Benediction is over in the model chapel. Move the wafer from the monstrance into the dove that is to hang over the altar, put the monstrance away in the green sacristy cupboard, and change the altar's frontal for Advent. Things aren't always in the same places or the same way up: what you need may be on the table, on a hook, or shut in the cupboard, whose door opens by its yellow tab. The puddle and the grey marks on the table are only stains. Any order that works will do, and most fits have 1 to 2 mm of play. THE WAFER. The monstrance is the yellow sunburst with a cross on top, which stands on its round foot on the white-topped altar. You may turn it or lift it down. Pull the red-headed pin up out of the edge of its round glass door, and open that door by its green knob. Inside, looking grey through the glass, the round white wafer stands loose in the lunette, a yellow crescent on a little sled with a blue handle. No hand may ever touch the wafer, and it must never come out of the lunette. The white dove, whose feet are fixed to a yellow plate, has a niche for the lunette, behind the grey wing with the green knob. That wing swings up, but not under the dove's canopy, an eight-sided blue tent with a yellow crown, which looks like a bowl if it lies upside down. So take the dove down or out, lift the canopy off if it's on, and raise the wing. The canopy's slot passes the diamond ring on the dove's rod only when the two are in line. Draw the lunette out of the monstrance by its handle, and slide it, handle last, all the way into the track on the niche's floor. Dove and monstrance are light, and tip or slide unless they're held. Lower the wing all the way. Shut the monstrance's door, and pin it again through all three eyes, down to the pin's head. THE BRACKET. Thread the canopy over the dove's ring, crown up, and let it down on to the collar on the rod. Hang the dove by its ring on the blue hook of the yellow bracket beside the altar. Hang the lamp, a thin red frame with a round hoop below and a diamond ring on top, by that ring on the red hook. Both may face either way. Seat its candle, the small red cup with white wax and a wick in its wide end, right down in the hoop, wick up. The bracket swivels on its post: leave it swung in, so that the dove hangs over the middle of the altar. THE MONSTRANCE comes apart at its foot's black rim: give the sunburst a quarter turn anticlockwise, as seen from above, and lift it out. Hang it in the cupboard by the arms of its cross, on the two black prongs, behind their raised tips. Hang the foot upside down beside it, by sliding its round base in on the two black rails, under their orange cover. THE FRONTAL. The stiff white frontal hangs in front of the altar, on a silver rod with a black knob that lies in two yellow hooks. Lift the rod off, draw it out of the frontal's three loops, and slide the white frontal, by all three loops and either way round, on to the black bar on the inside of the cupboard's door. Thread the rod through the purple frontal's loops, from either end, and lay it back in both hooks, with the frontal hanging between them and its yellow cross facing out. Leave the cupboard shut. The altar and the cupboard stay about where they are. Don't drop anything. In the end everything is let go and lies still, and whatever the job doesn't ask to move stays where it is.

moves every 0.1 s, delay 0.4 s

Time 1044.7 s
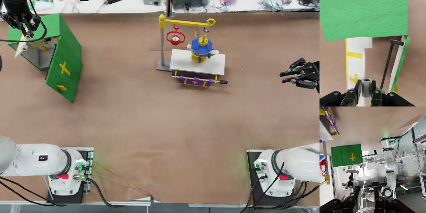C572 R615673334403521489508486401024e657600242 L354671385473594478595529508018e376599282

L489516460503503485490
L490516461504503485490
L490518461504503485490
L491519462505502485490
L492519463505502486490
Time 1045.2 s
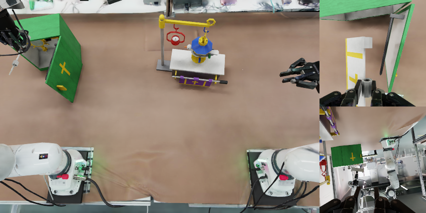C572 R615673334403521489508486401024e657600242 L349674366494597477600507505018e374596267

L493521464506501486490
L494522464507501486490
L495522465507500486490
L498523465508500486490
L500524466509500487490
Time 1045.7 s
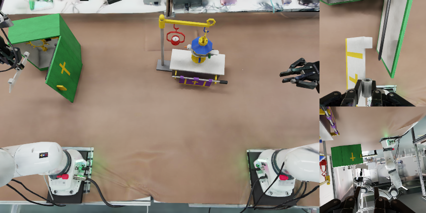C572 R615673334403521489508486401024e657600242 L345681350514596477599486503018e373595255

L502524468510500487490
L506526469510500488490
L510528471511500488490
L512528473511500488490
L509519483509500492490
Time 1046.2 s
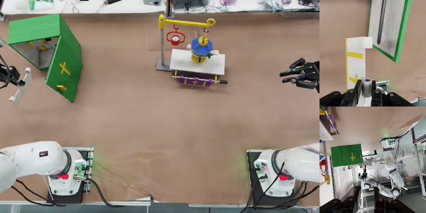C572 R615673334403521489508486401024e657600242 L344691335533592481594467503018e372596245

L509516487508500494490
L508514492508500495490
L508513494508500495490
L506513495507500496490
L504511496507499497490
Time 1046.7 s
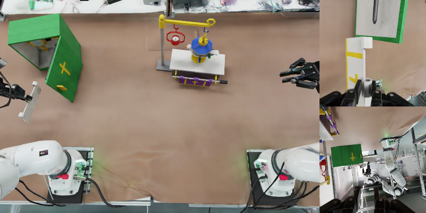C572 R615673334403521489508486401024e657600242 L349702323549586487587450499018e372598237

L502508498506499498490
L500504500506499499490
L498502504506499500490
L498502508505499500490
L498502511505499500490
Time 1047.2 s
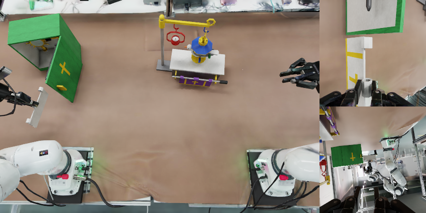C572 R615673334403521489508486401024e657600242 L354707318556582490582443496018e372598234

L498503513505499500490
L497503512504499501490
L495502510503499501490
L494501509503500502490
L493501509503500502490
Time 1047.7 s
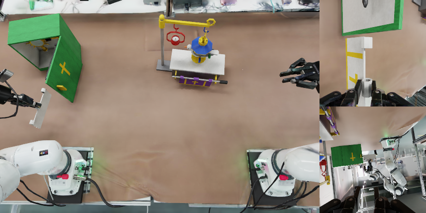C572 R615673334403521489508486401024e657600242 L356709318559580493580441495018e372599233

L493501509502500502490
L493501508
L493501508
L493501508
L493501508
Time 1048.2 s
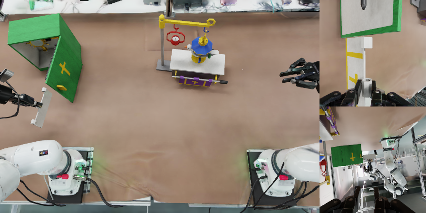C572 R615673334403521489508486401024e657600242 L357709319560580494580440494018e372599233

L493501508
L494501507
L495500505
L496500504
L497500503
L498499502
L498499502
L498498502
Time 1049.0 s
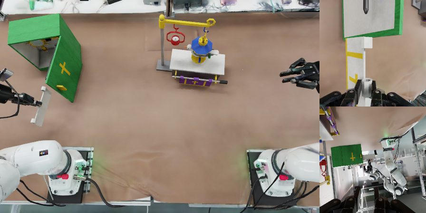C572 R615673334403521489508486401024e657600242 L355710320558581496581441493018e372599233

L498498502
L498498502
L498498502
L498498502
L498499502
L498499501
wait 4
L500499504
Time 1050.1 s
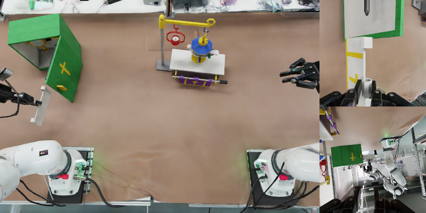C572 R615673334403521489508486401024e657600242 L355710321558581496581442493018e372598234

L500499507
L501499510
L500500512
L500500512
L500501512
L499501510
L499501510
L499501510
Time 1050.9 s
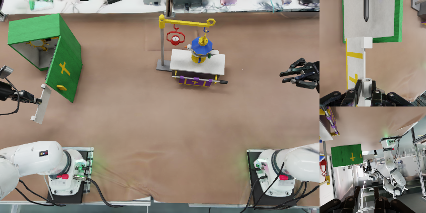C572 R615673334403521489508486401024e657600242 L355709323559581496581441493018e371598236

L500500509
L500501506
L499501503
hold
hold
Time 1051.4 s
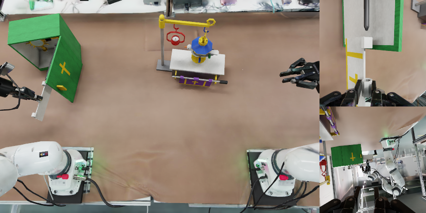C572 R615673334403521489508486401024e657600242 L355709327559581495581441493018e370597240

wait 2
L500500503
L500500504
L500500506
L500500507
L500500508
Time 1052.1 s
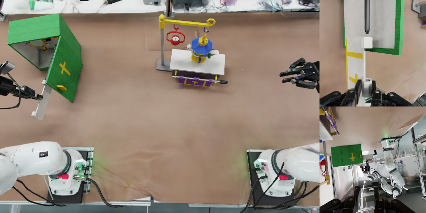C572 R615673334403521489508486401024e657600242 L355709328558581495581441493018e369597241

L500500508
L500500509
L500500509
L500500511
L500500514
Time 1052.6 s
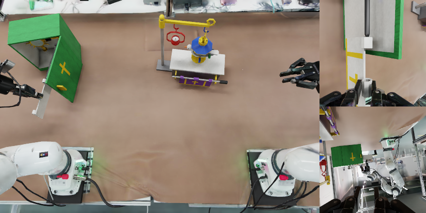C572 R615673334403521489508486401024e657600242 L355709330558581496581441493018e369596243

L500500515
L501499516
L501499516
L501499516
L500499516
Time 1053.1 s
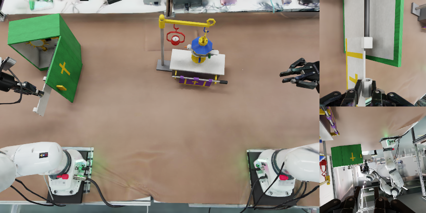C572 R615673334403521489508486401024e657600242 L356709333558581496581441493018e369596246

L500499516
L500499516
L500499515
L500499511
L500499510
